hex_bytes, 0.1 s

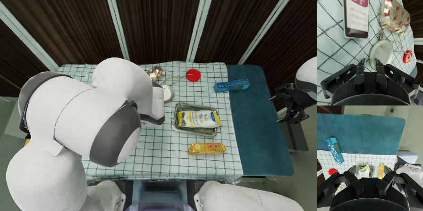R 466 590 251, -17 99 -1, 2 -1 -100, 85. L -28 829 415, 34 87 37, 61 -50 62, 29. Camera 865, -1 91 42, 100 1 0

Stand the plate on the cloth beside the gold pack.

8008008008008008000117FF807819800800800A8D
